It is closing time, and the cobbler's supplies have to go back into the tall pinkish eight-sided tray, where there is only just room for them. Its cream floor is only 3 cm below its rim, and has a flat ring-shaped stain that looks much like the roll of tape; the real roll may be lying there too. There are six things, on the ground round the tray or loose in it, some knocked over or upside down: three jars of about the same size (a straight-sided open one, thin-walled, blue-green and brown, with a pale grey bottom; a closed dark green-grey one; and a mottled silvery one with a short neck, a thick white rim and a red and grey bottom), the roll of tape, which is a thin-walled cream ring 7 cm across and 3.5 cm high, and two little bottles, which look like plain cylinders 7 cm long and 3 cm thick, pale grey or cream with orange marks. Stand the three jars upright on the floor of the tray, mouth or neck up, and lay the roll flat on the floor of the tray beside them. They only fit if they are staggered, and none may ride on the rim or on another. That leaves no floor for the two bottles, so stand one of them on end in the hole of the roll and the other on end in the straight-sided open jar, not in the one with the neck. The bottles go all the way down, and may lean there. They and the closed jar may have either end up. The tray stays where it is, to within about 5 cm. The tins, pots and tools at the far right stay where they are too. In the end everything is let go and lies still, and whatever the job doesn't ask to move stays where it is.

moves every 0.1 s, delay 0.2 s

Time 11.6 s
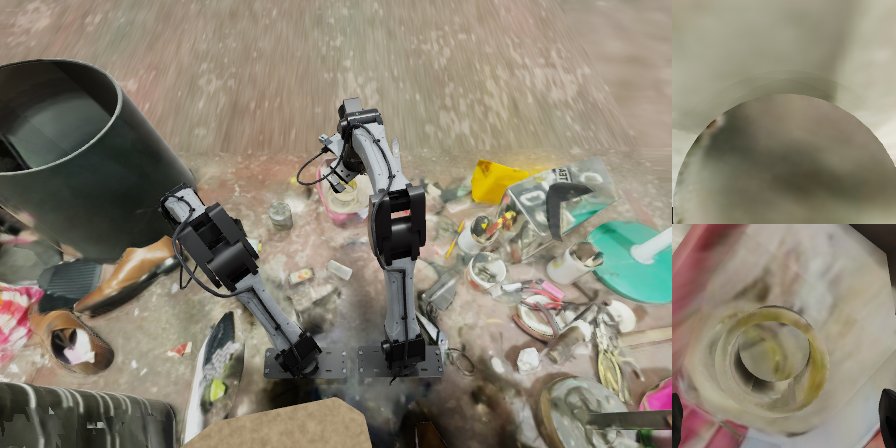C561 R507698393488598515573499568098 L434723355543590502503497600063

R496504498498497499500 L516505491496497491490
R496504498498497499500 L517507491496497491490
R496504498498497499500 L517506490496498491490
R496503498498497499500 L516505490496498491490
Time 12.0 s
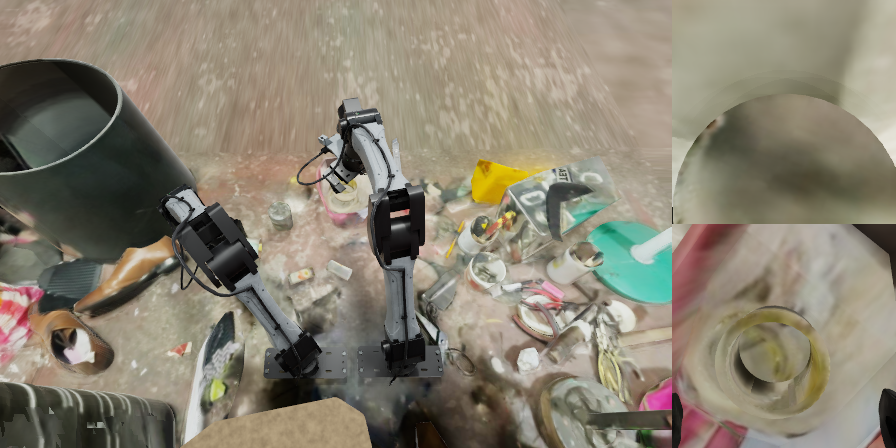C561 R507698393488598514573499569098 L434724355543590502502496600063

R496502498498497499500 L516505490495498492490
R496501498498498499500 L516505490495499492490
R497501498 L516505490495499492490
R499501497 L516505490495499492490
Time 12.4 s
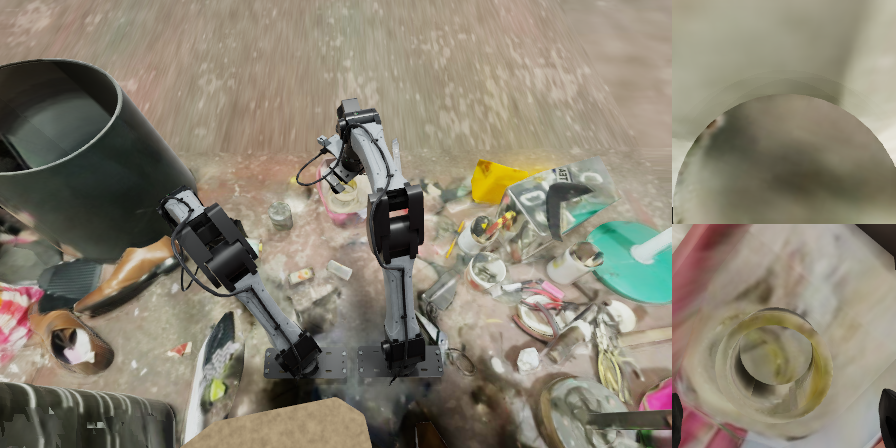C561 R506699394488598513572499570098 L434724355544590503501496600063

R501501498 L514504491495499493490
L512504491495499494490
L512504491495499494490
L510504491495499495490
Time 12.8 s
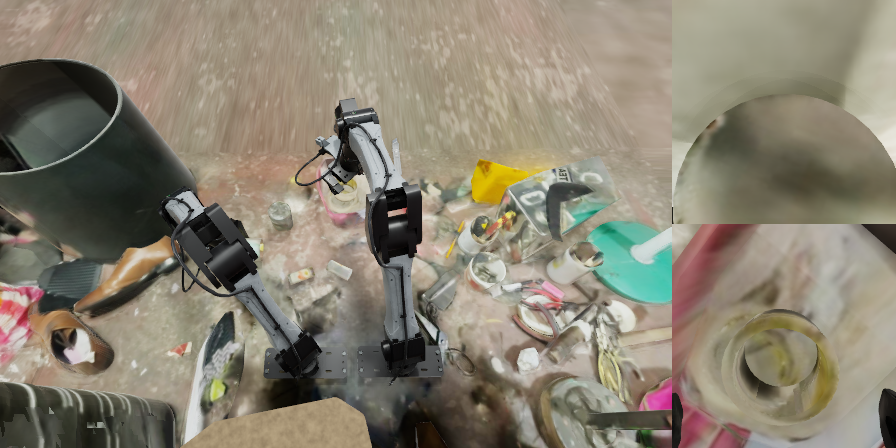C561 R506699393489599512571499571098 L435724355546589503501496600063

L508502493496499496490
L504501494497500498490
L503501495497500499490
L503501495497500499490
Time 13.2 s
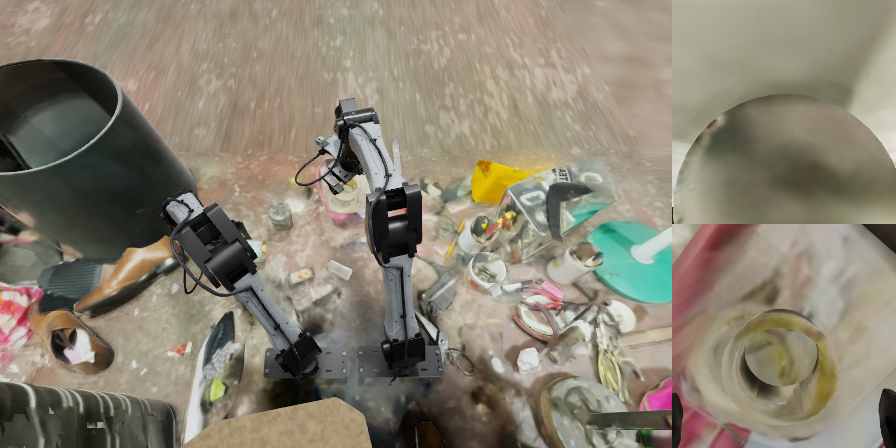C561 R506699393489599512571499571098 L437725353550587503499498600063

L503501495497500499490
L503501495
L503501496
L503501496
L502501496
L502501496
L502501496
L502501496
L502501497
L501501498
L501501498
L501501498
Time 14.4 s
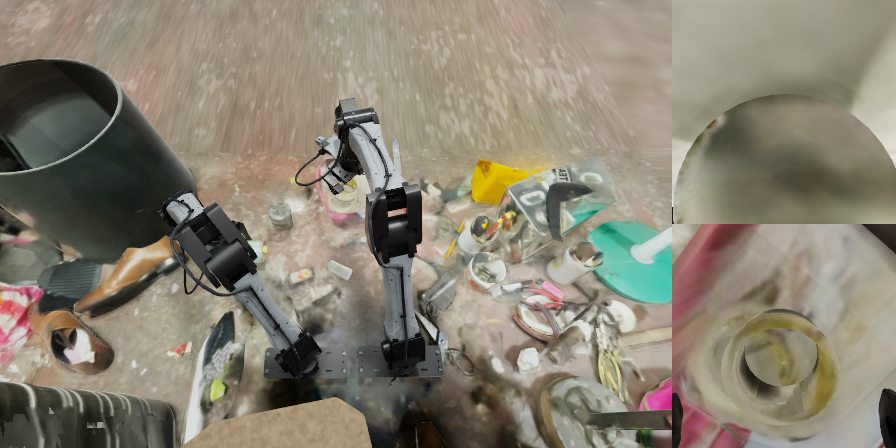C561 R506699393489599512571499571098 L437725353550587501499499600063

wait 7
R499508501
R498515501
R498521501
R498521502
R498514504
R498511504
R497510503
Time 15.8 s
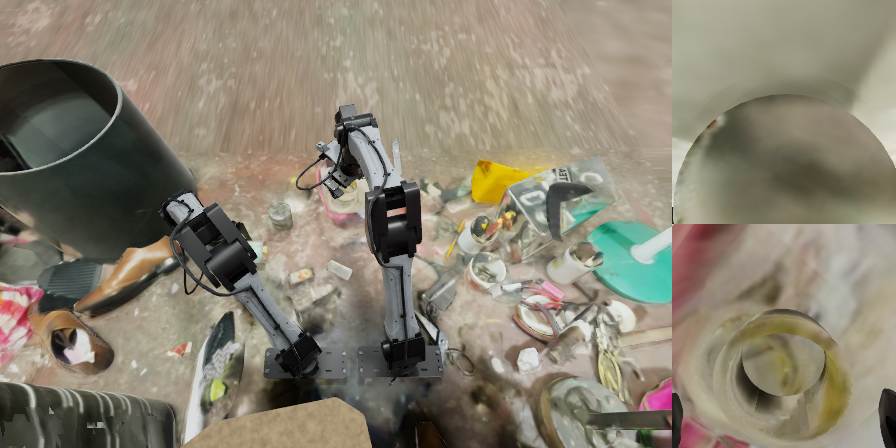C561 R506704393489599511571500571098 L437725353550587501499499600063

R497512502
R497512502
R497513502
R497512501
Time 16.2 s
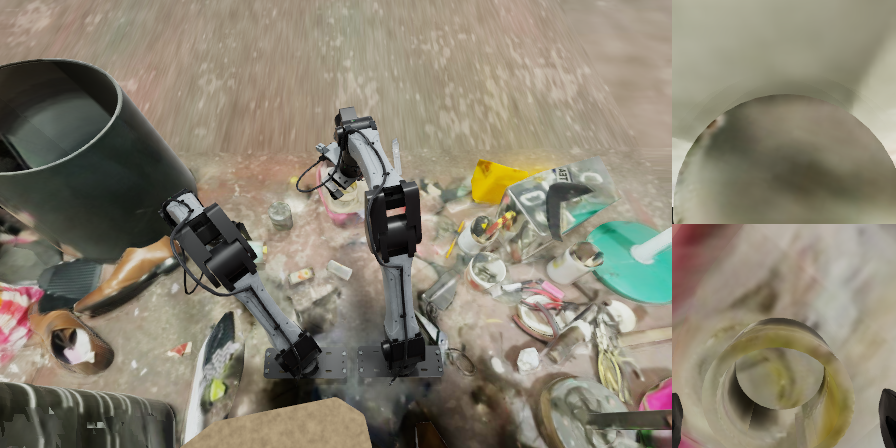C561 R506706394489599512571500571098 L437725353550587501499499600063

R497509501
R497507500
R497505500
R498505499
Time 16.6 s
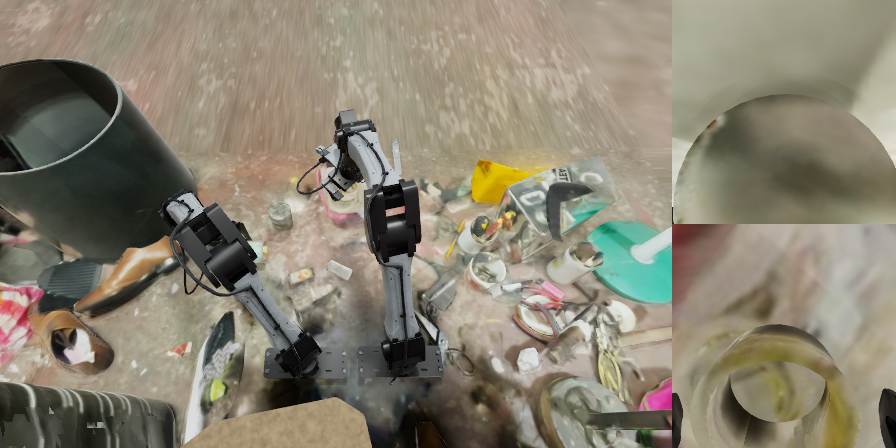C561 R506708394489599512571500571098 L437725353550587501499499600063

R498504499
R498504498
R498503499
R498502499
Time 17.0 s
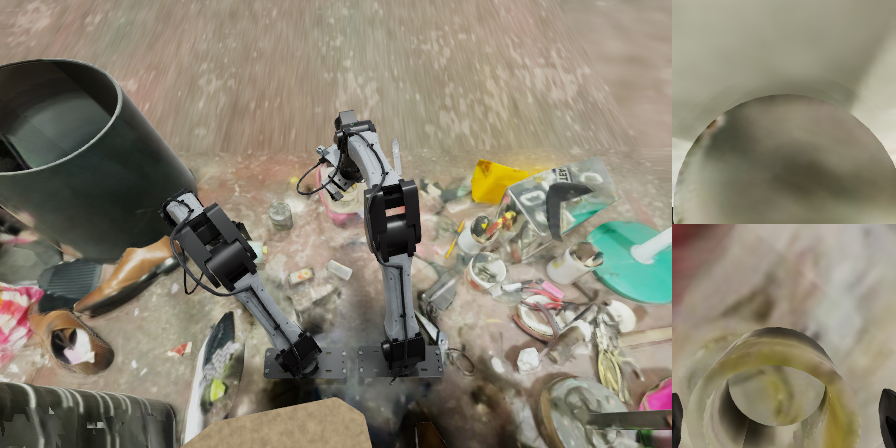C561 R506709394489599512571500571098 L437725353550587501499499600063

hold
hold
hold
hold
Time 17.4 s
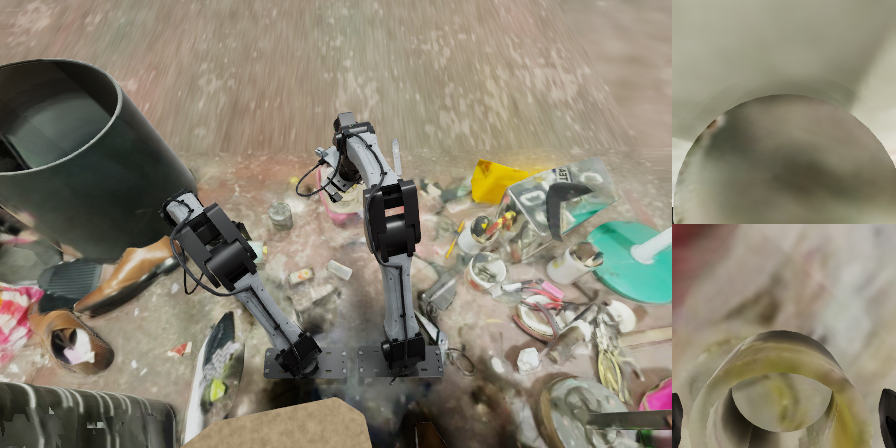C561 R505710394489599512571500571098 L437725353550587501499499600063

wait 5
R500498500500499500460 L500501499500501500516
R500498500500499500460 L500501499500501500516
R500498500500499500474 L500500500500500500512
R500498500500500501487 L495494509505500503500
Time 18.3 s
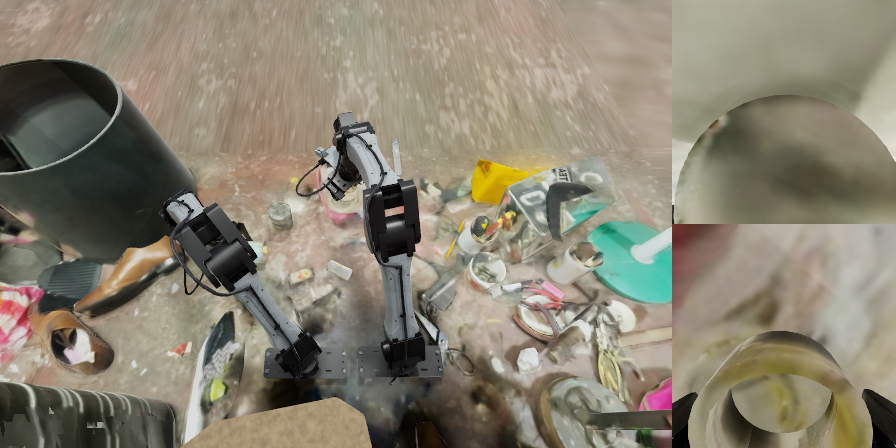C561 R505710394489599512571500570067 L439727350552585497500504600077

R500498500500500501487 L493490512507500504500
R500498500500500501487 L493491512506500503500
R500493500 L492480511506500504500
R500488500 L491470510506499504500
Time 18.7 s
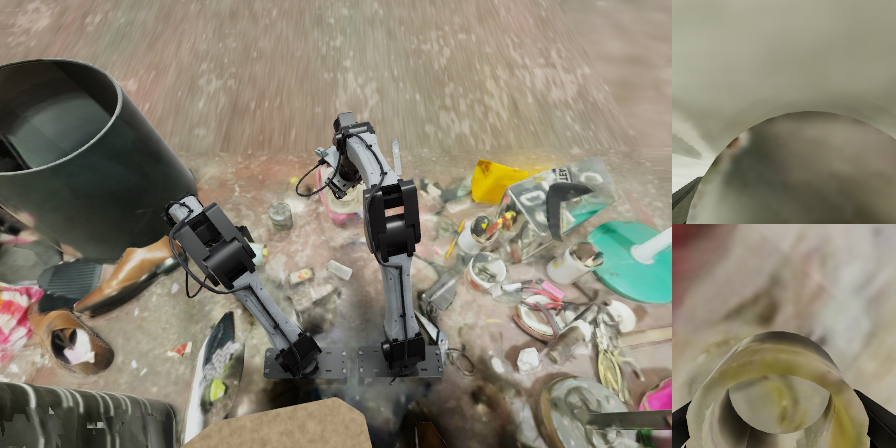C561 R505710394489599512571500570067 L439727350553585495500505600077

R499480501 L499467507504499509500
R499474502 L507468504502499514500
R499475502 L513473502501499520500
R500478500 L513480501500499524500
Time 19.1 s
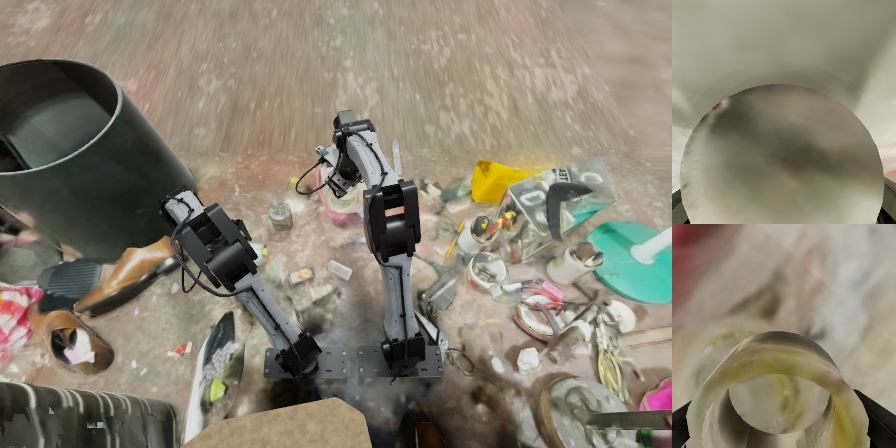C561 R505706394489599512571500570067 L438720352546589499500501600077

R502486496 L508487502500498527500
R505491493 L502490504501497529500
R510495489 L499491505501496530500
R513495486 L497490506502495531500
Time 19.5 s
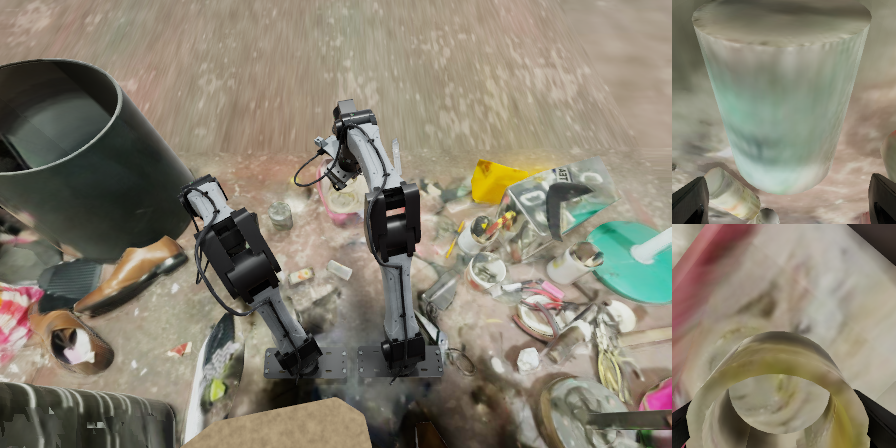C561 R505701394489599513571499570067 L446713351525597498503502600077

R515491484 L495491506502495530500
R514484489503499502490 L494492505502495527500
R511481494505499502490 L492493505502495524500
R508483496505499502490 L491495504503496521500
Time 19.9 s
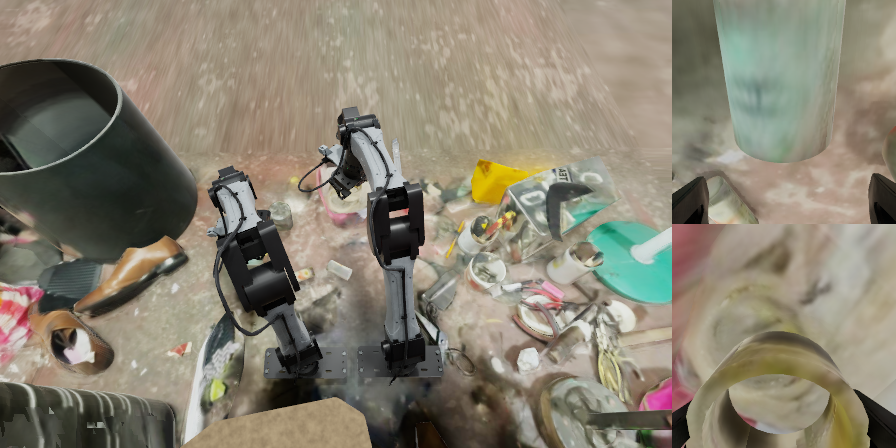C561 R509702388490599507571502570067 L449711352499600498503503600077

R506487495504499502490 L492496504503496520500
R506488496504499502490 L493495504503497519500
R505488497504499502490 L493495505503497516500
R504490498504499502490 L491498504504497515500
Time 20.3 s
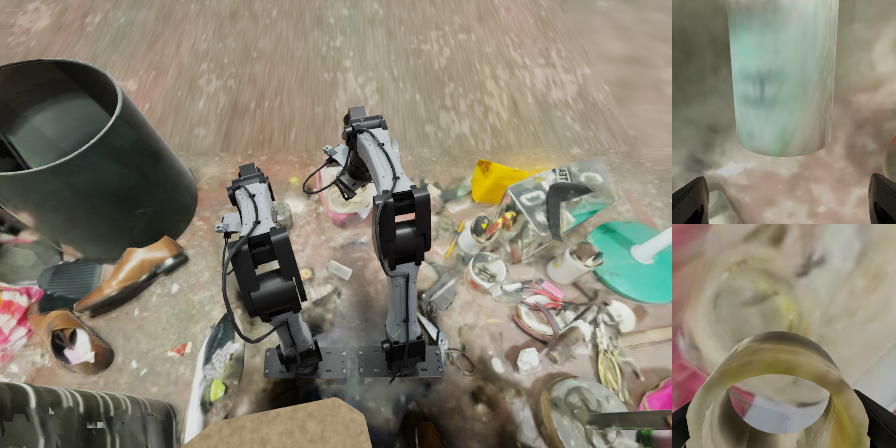C561 R512700385490599508571501570067 L450710352482598497501503600077

R503493499504499502490 L490502503504497514500
R502494500503499502490 L491502503504498512500
R502493501503499502490 L491499506504498509500
R501492503504499502490 L491496507504498507500
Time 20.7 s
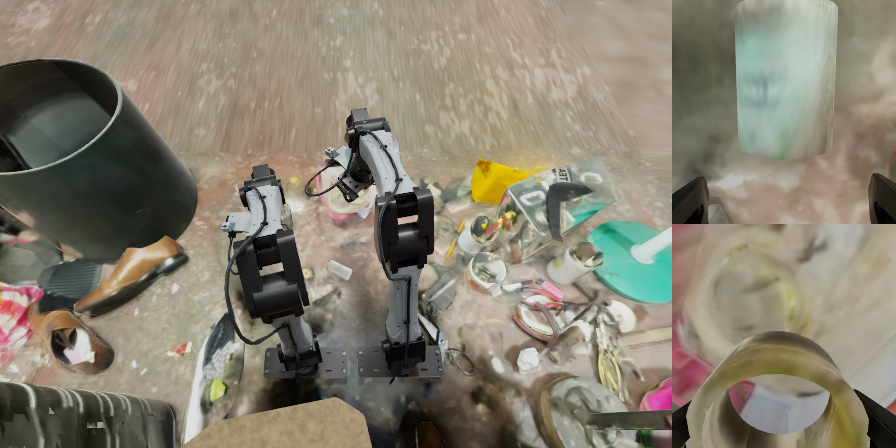C561 R513700384490599508571501571067 L450711351472596496500504600077

R500492502504499502490 L492496506504499505500
R500492502504500502490 L493497505504499504500
R500491501503500502490 L494497505504500504500
R500490502503500502490 L495497504503500503500
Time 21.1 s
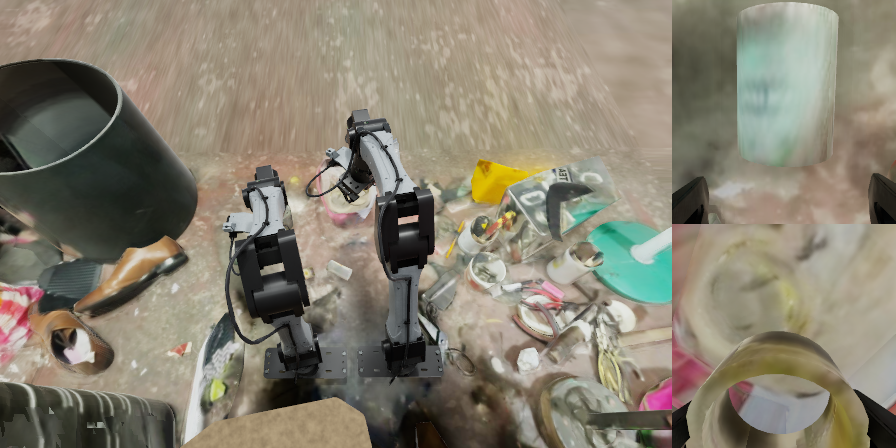C561 R513701384490599508571501571067 L450711352469595497499503600077

R500494502 L496498502
R500497501 L498499501
hold
hold
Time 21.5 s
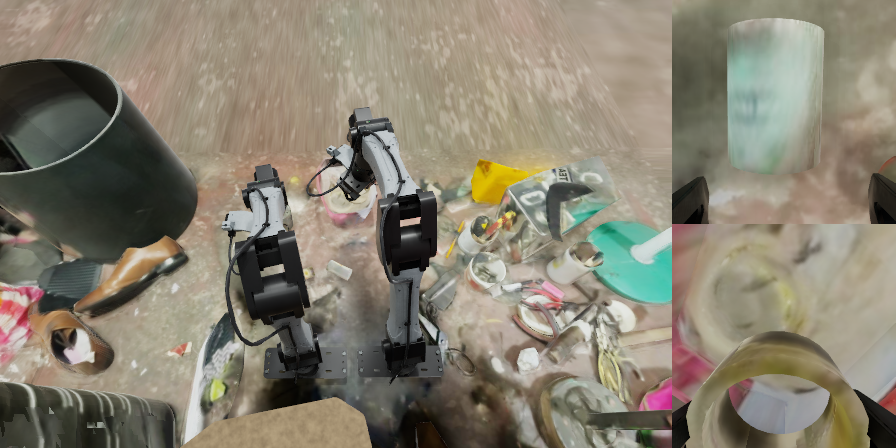C561 R513698385489599511571500571067 L448710353467594500499500600077

hold
hold
R500506501 L497508496500501500512
R501512501 L494515493499501500512
R501518501 L492522493499502500507
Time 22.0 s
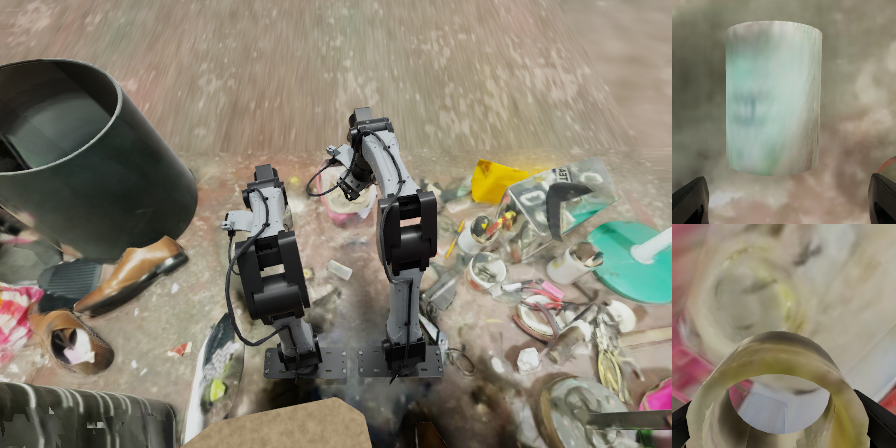C561 R513698385488599511570500571067 L448711353466594500499499600083

R501519501 L489523498
R500514502 L490518502
R500512503 L491517504501503500500
R500512502 L492518504500503499500
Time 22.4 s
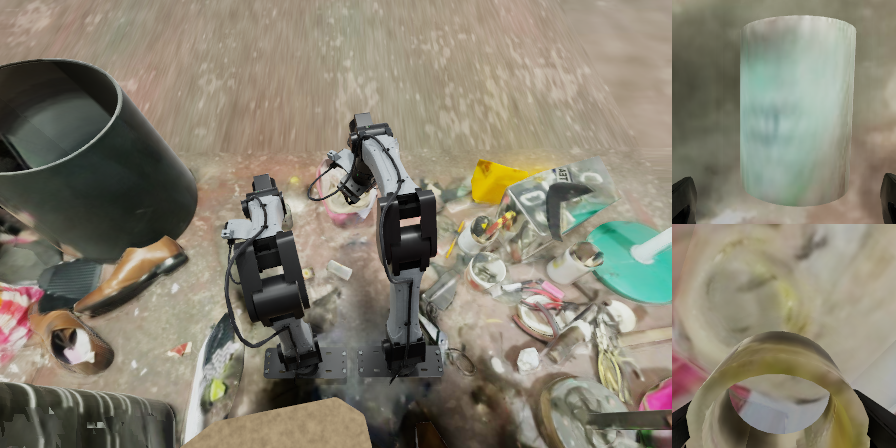C561 R513703384488599511571501571067 L446717350466594500499500600089

R500512502 L494519503499503499500
R500511501 L495519502498502499500
R500509501 L497517502498502499500
R500510500 L496516501
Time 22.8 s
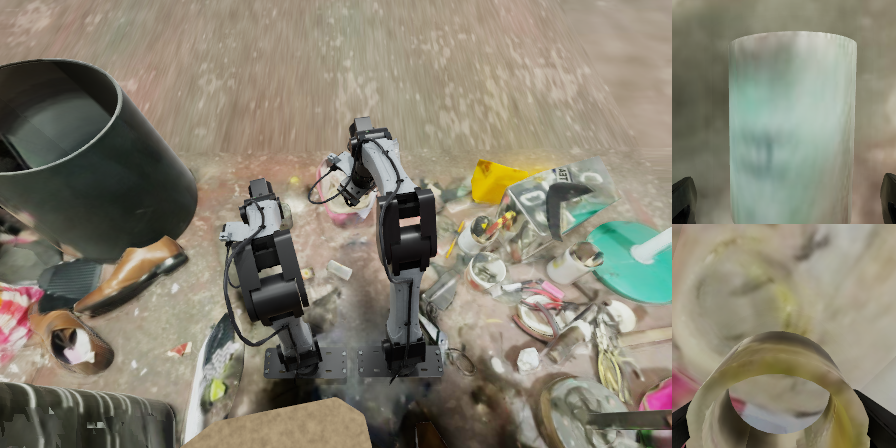C561 R513706385488599511571500571067 L444720351466594502501499600089

R501512500 L496516500
R500513500 L496517500
R500512500 L497515500498501498500
R500509500 L498513500498501498500
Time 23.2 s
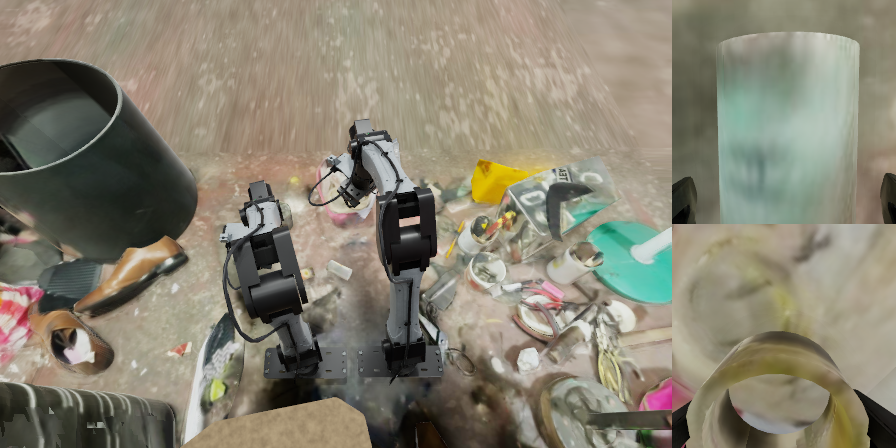C561 R513708385488599512571500571067 L444722351465594502501498600089

R500507500 L499510500498501498500
R500506500 L500509499498501498500
R501506499 L500509498497501498500
R501506499 L501510498497501498500
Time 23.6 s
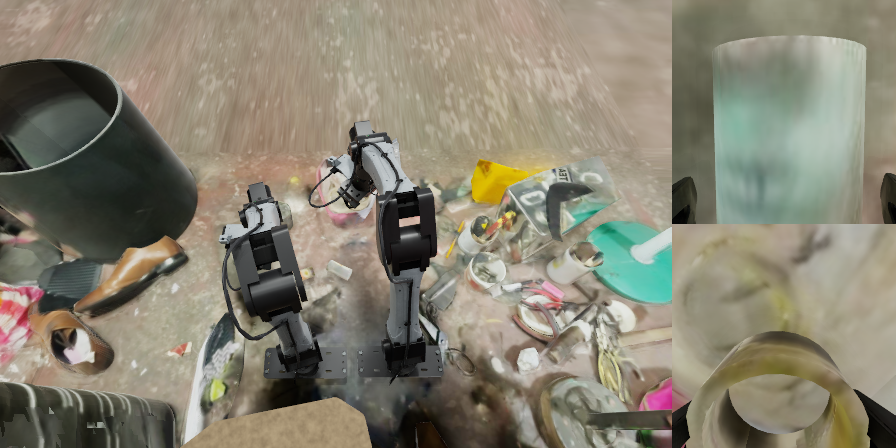C561 R513708385488598513571499571067 L443723351465594502501498600089

R501506499 L501508498498501498500
R500505499 L501505500
R500505499 L501502500
R500505499
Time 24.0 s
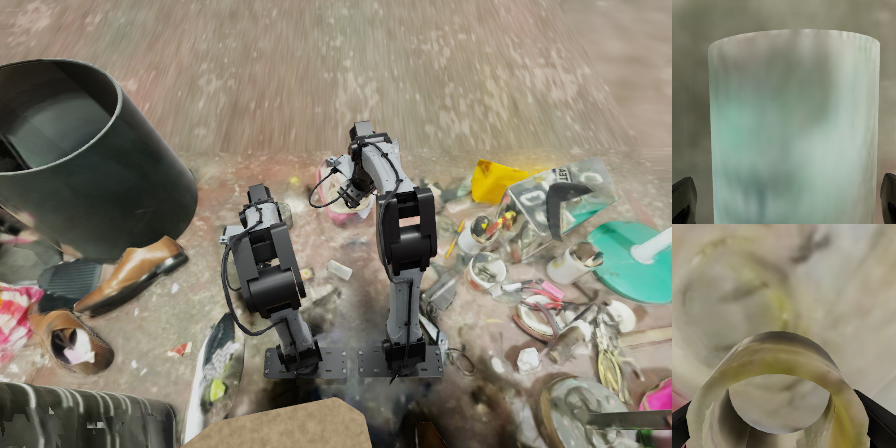C561 R513709385488598513571500571067 L443725351466594501502500600089

R500505499
R500505499
R500504499
hold
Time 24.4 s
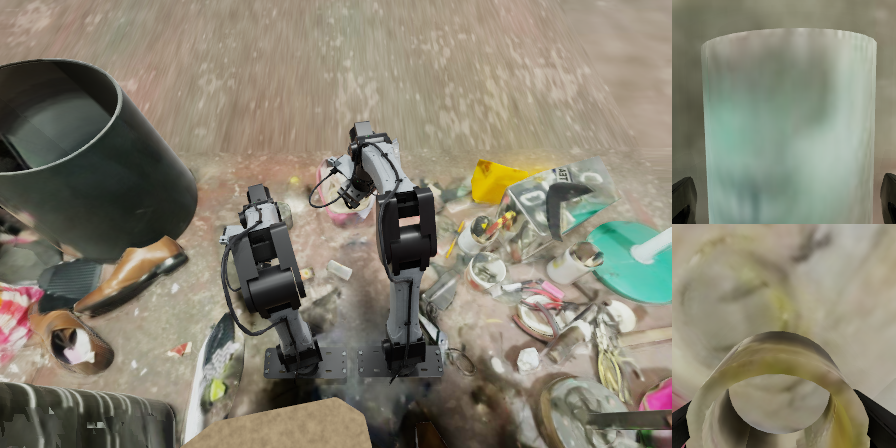C561 R513709385488599512571500571067 L443725351467594501502499600089

hold
hold
R500500500500500500514 L500500500499500500460
R500500500500500500511 L500500500499500500460
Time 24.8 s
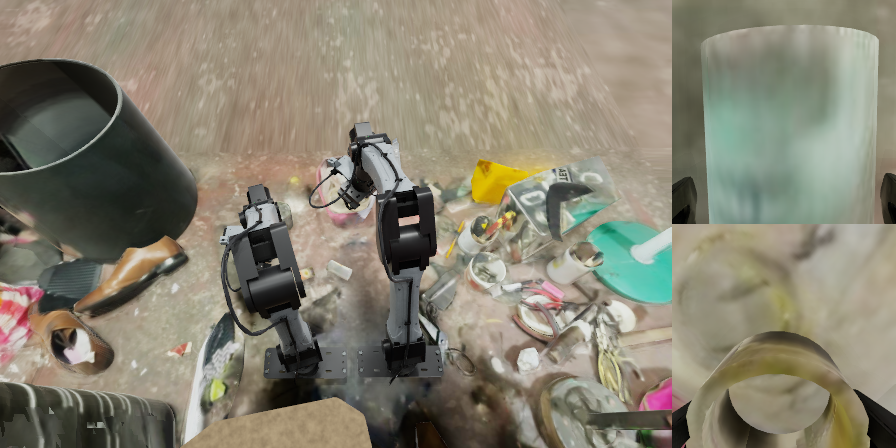C561 R513710385488599511571500571067 L443725351467594501502500600089

R500500500501500500508 L500499500500500500476
L500499500500500500484
L500499500500500500484
R500497501 L500499500500500500484
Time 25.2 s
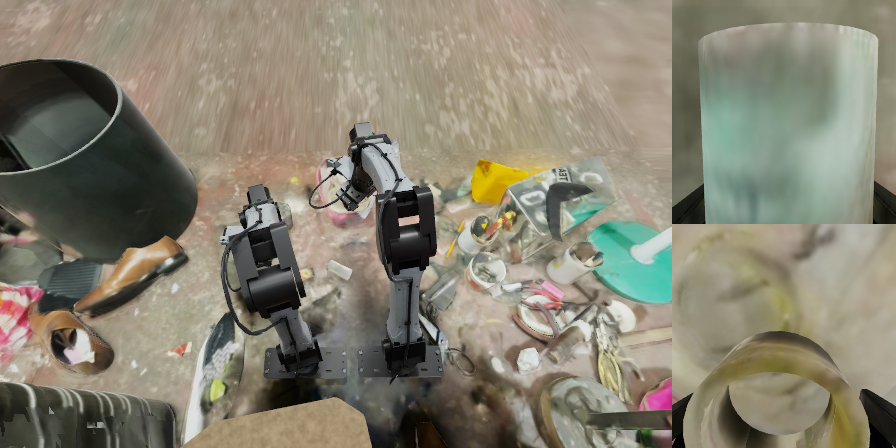C561 R514711385488599511571500571077 L443726351467594501502500600063

R500491501 L500484500
R500486500 L500470500500500499490
R501481500 L505456504500500497490
R501476501 L507446509503499497490
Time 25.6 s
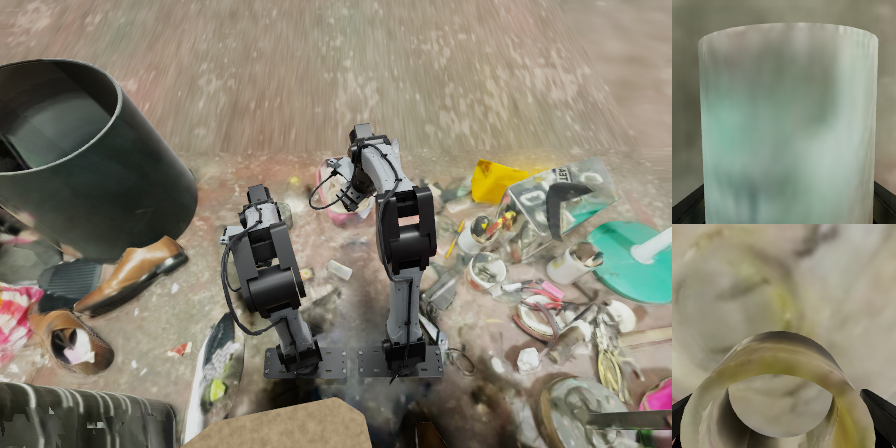C561 R513711385488599511571500571077 L444725350468595499502502600063

R501472501 L510441510505499496490
R501476500 L510454505504499497490
R503477498 L516458505503498495490
R504476496 L521459508503498494490
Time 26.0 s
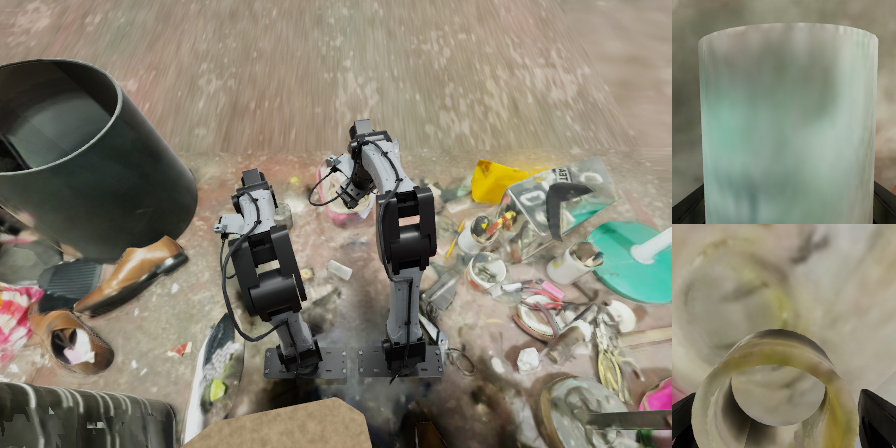C561 R513707385488599512571500571077 L444711354472596501502500600063

R505473497 L525454514505498492490
R504473498503500501500 L520463512505498494490
R505472497504500502500 L523468511504497492490
R506473495505500502500 L527471512502497489490
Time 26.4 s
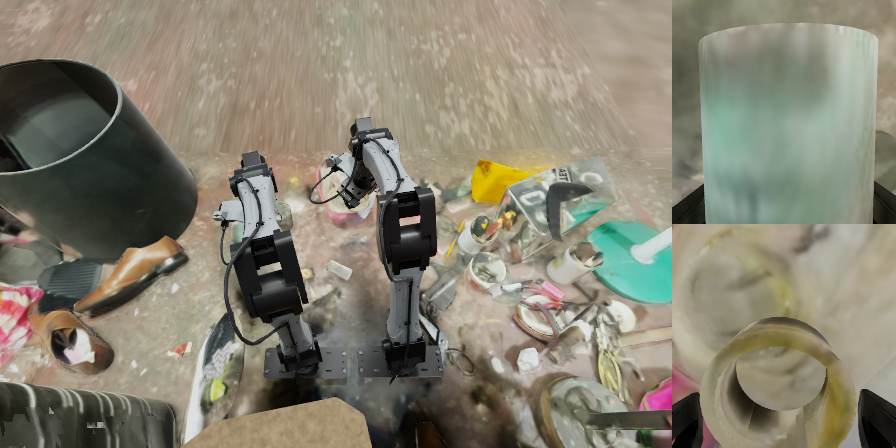C561 R514705384489599510571501571077 L450700358478597504502496600063

R507473494505500502500 L531466519504497487490
R505478493504500502500 L525472516504497490490
R507484489503499502504 L528476515503497487490
R509488486 L531477516502497484490
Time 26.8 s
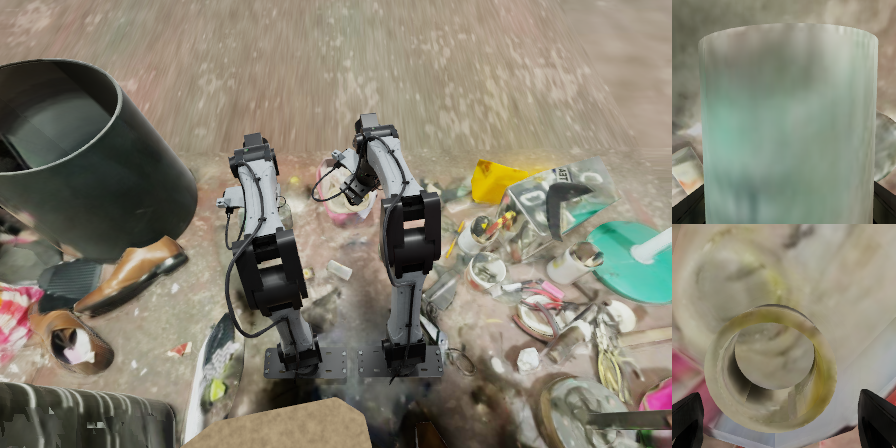C561 R516700384487598513571499570077 L456692364488599507500493600063

R511488485502499502500 L533476522503497483490
R513488483505499503500 L537475525505497480490
R515489481506499505500 L539476525505497478490
R512489484507499504500 L534481519503497481490
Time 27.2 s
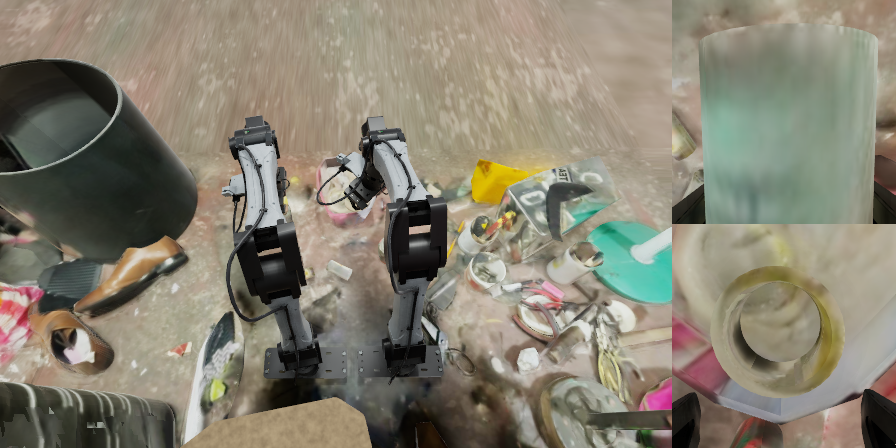C561 R520701379486598512571502570080 L463686370502600509497491600063

R513490486508499505507 L535483521503497479490
R513493485509499506507 L538483523503497476490
R509493488507498505500 L531485519503498480490
R511492487508498505500 L533485521504498478490
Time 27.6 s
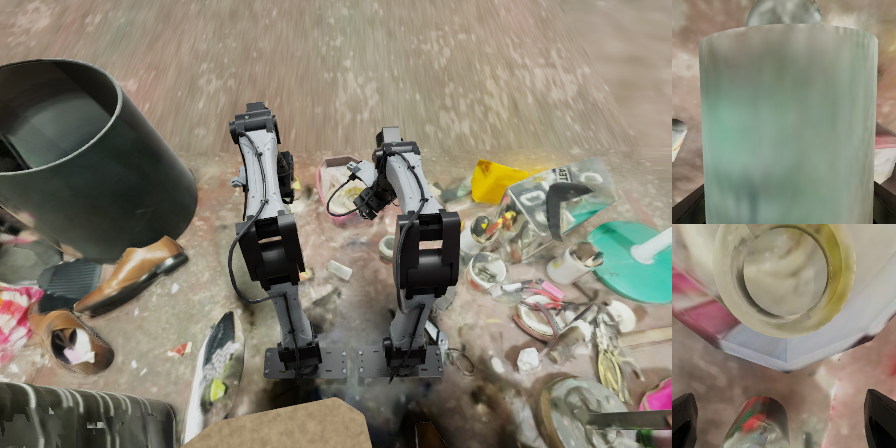C561 R525701371483597514572503570087 L471682378521597512492490599063

R511493487510498505500 L536485523504498476490
R514496478510498506506 L539484529505498472490
R516495477510498507506 L540485533505498470490
R516494479511498507500 L541486532504498469490
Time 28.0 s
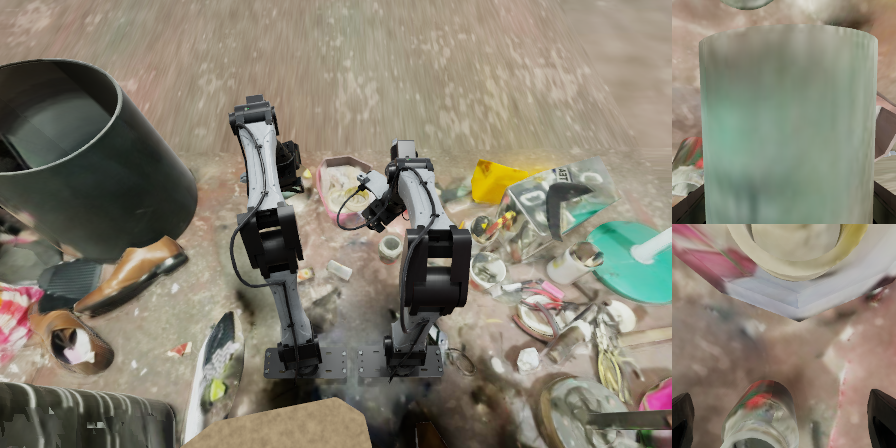C561 R530703364479596518572503569089 L478681386539591515488489599063

R514495479511497507500 L541485531504498468490
R512496479511497507500 L541485531504498467490
R511496480510496507500 L540484532505498467490
R508496484509496506500 L537484534506497468490
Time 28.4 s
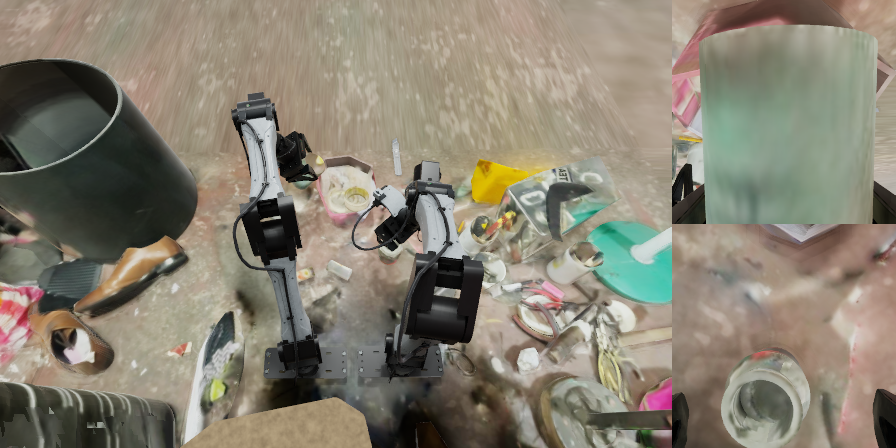C561 R536704355473593525573503568092 L487682395561578517483493598063

R506496487508496505500 L533484532506498470490
R503496490507496504500 L528482527506498474490
R501496492506497503500 L524483523505498476490
R500496494506497502500 L521482520505499479490
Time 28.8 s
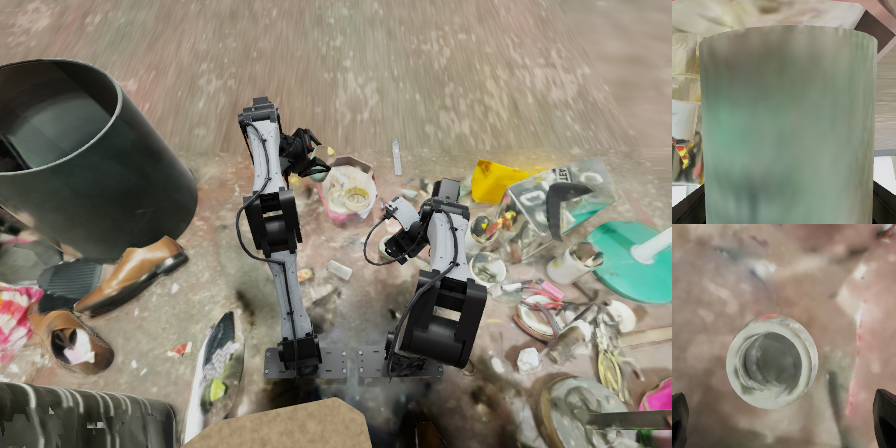C561 R540705349468590530572503569092 L493684403577561520478497597063

R499496496505497502500 L520484516504499481490
R500496497504498502500 L518488514503500483490
R500496497504499502500 L518489511502500484490
R499496497503499502500 L515487509502501487490
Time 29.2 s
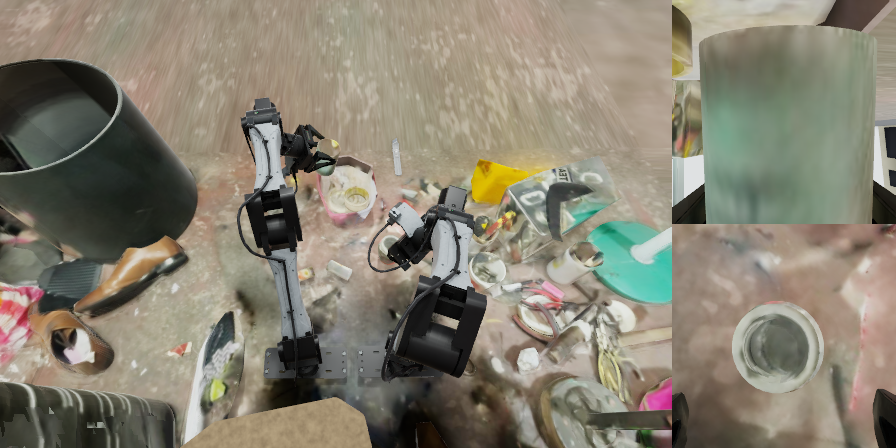C561 R541705347467589532571502570092 L496684408583551523474498597063

R498498498504499502500 L514489507502501486490
R498499499504499502500 L513489507503501486490
R498500498504499502500 L513489506504501486490
R498497500503499501500 L512486504504501488490
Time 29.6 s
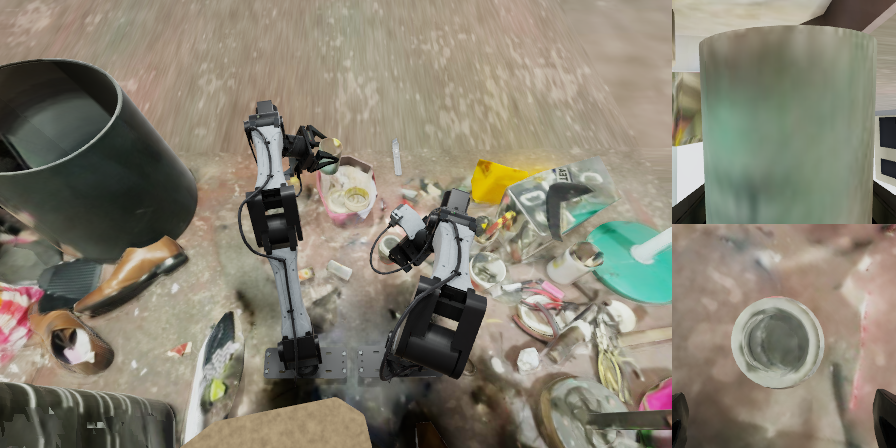C561 R541706346466588532571502570092 L498686410586545524473501596063

R497495501503499501500 L511481503505502490490
R497494501503499501500 L510475502506502492490
R498494501503499501500 L510474500505502492490
R498494501503499501500 L510475500505502493490
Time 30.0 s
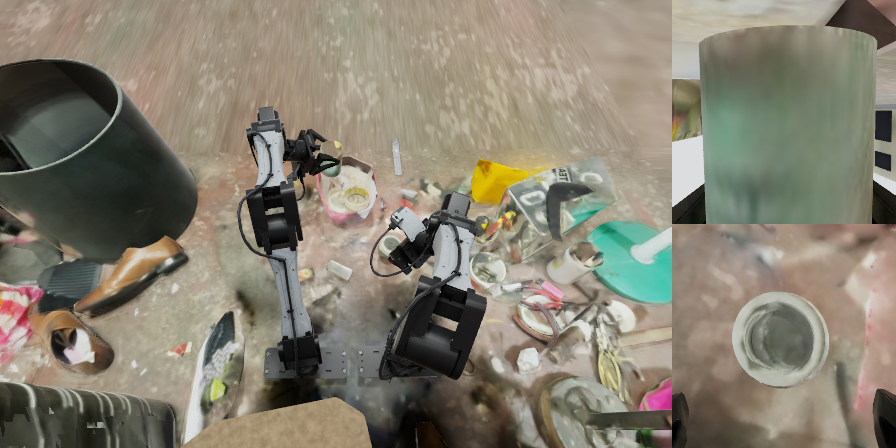C561 R541707346465588533571502570092 L498689411587542525472503596063

R497494501503499501500 L510476499504502493490
R498495501 L509478499504502494490
R499497500 L508480498504502495490
L505483498504501497490
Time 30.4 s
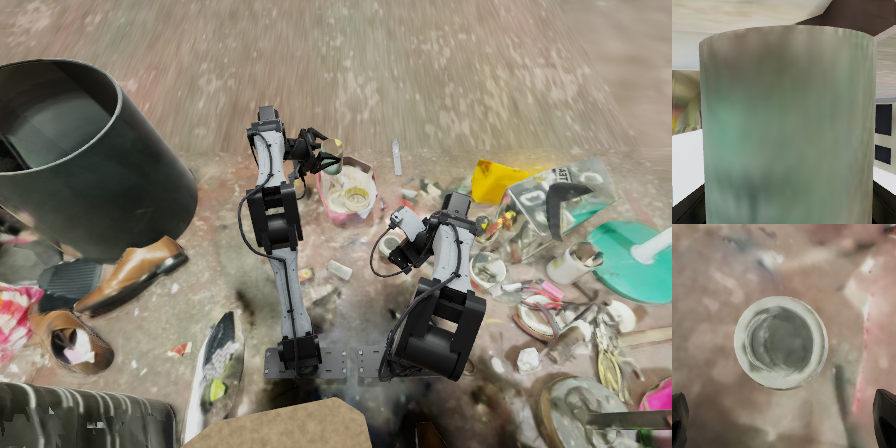C561 R541706346465587534571500571092 L499687411589538524472503596063

L502486498503501499490
L500491499
L499498499
L499502500
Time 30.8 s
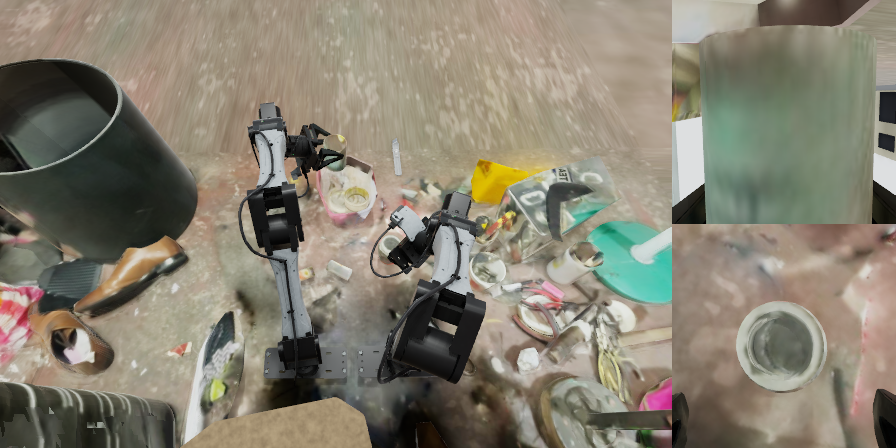C561 R541706346464587535570500571092 L501682411591534525474501596063

L499503500
L499503500
L499503501
L499503501
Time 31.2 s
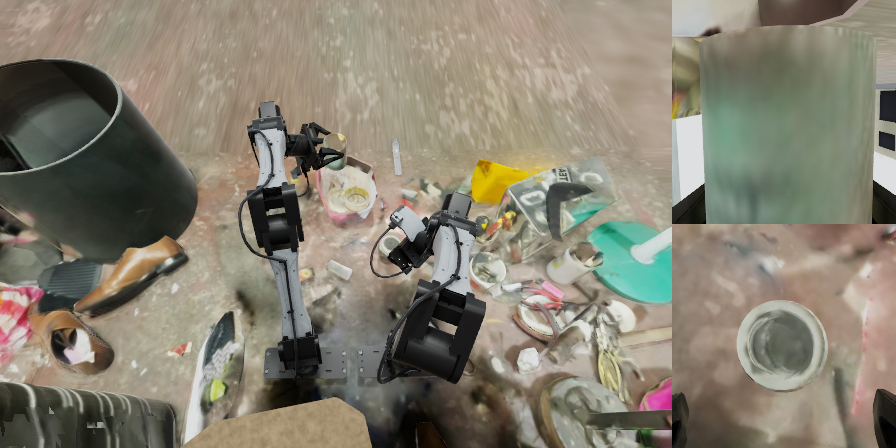C561 R541706346464587535570500571092 L501682411591534524474501596063

L499503501
L499504501
L499504501
L499504501
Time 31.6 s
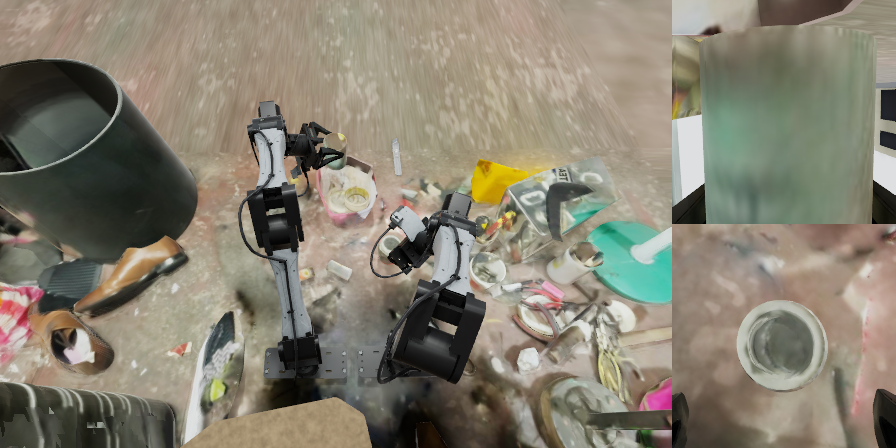C561 R541706346464587535570500571092 L501681411591534524474500597063

R497506503 L499510501
R495512505 L500517501
R493518508 L501523501
R491522511 L502528501
R491525513 L502525502
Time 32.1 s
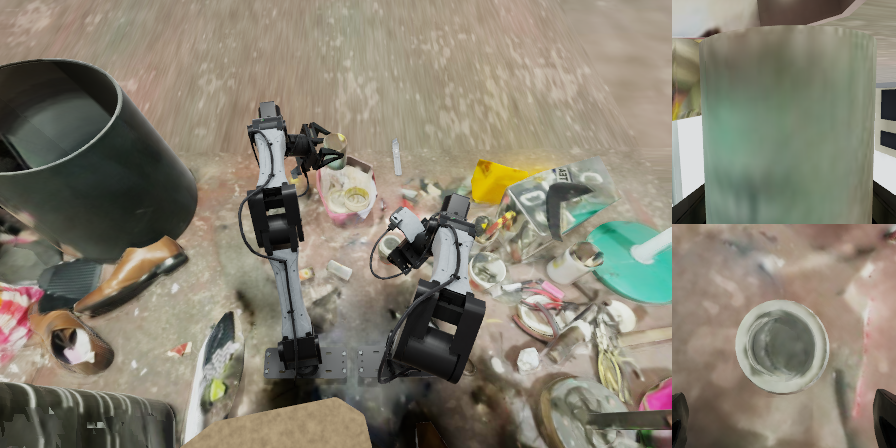C561 R540708346464586535570500572092 L501684411591535524474501597063

R493524513 L502522502
R497517512500503498500 L502517502
R498514511500503498500 L502516501
R499513510500503498500 L502515501
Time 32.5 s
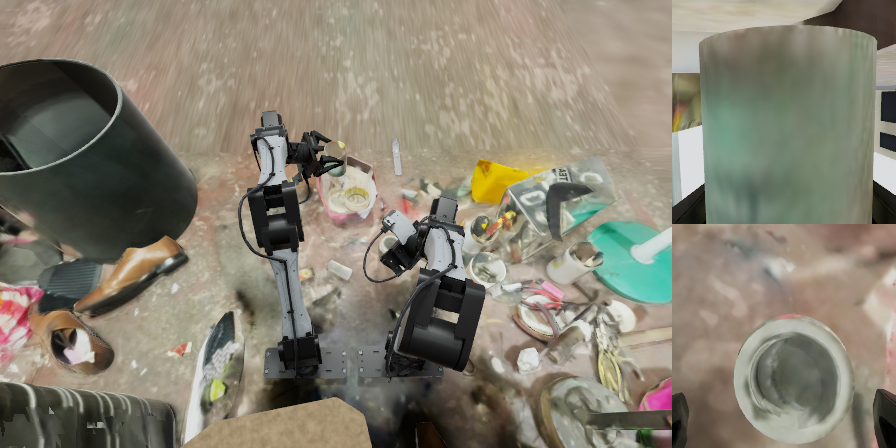C561 R536715348463586534569501572092 L501690411591535524474501597063

R498515508499503498500 L502516500
R499514507499502498500 L502515500
R499512506 L502515500
R500510506 L502516500
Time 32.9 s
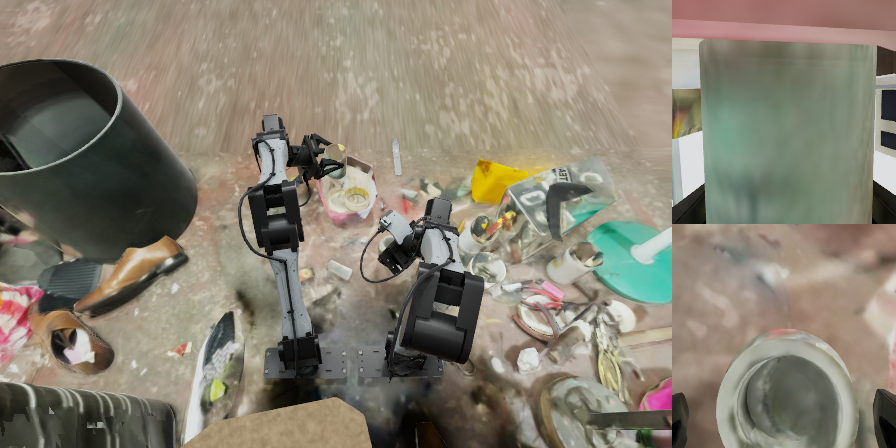C561 R535717350463586535570500572092 L501693411591534525474499597063

R500511505498502498500 L502517500
R500510504498502499500 L502517499497499500490
R501509503498502499500 L502515499497499500490
R501507502498502498500 L502513499496499499490
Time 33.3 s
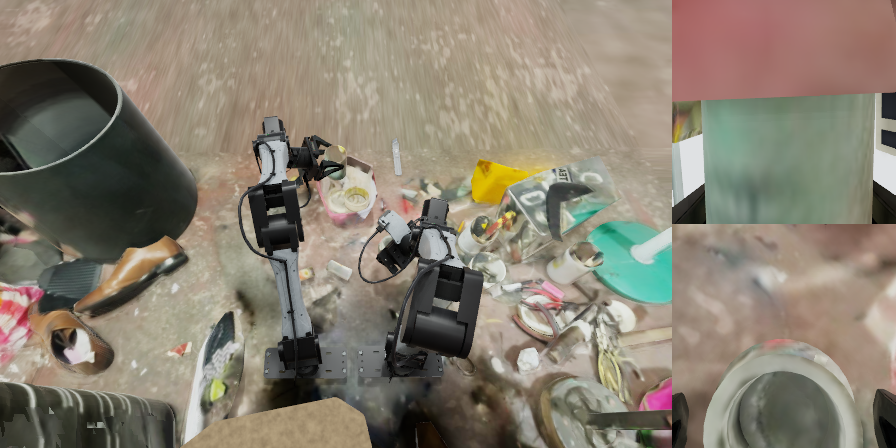C561 R535719352464586536570500572092 L501694411591534525474498597063

R501506501 L502510500497499500490
R501506501498502499500 L502509499
R501506500 L502509499497499500490
R501505500 L502507499
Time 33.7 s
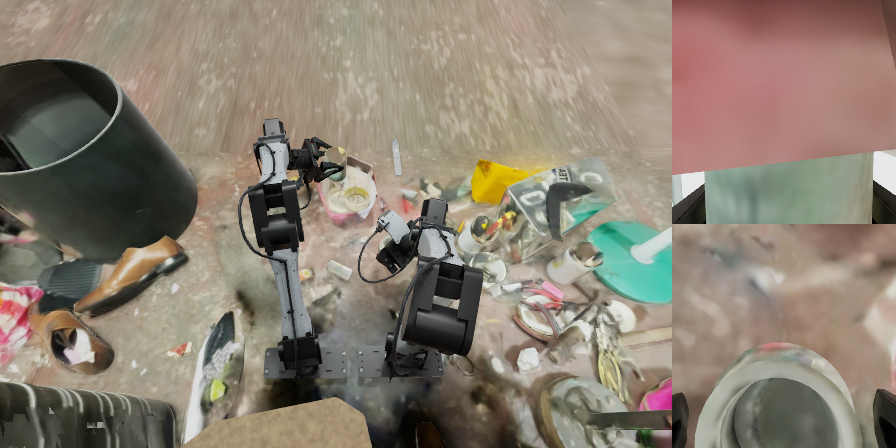C561 R535719352464586536570499571092 L501696411591534525474499596063

R500503500 L501504500
L501503500
L501503499
L501503499
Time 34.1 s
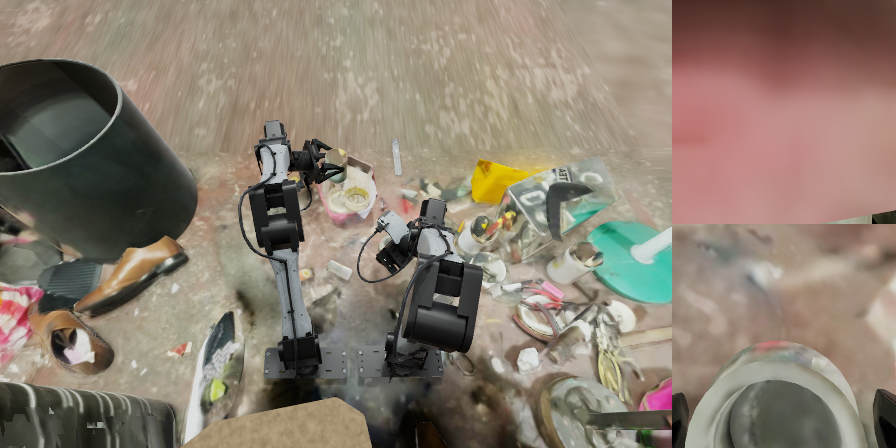C561 R535721352465587535571500570092 L501697411591534525473501596063

L501503499
L501502499
L500502499
L500502499
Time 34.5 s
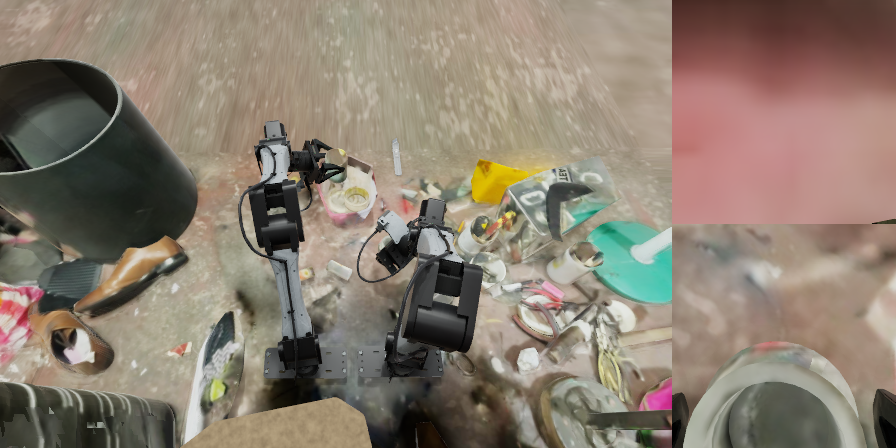C561 R535721352465587535571500570092 L501697411591534525473501596063

L500502499
L500502499
L500502499
R500500500500499500460 L500502500500500501514
R500500500500499500460 L500502500500500500509
R500500500500499500477 L500502500500500500506
R500500500500500500486 L498498500
R500500500500500500486 L497496501
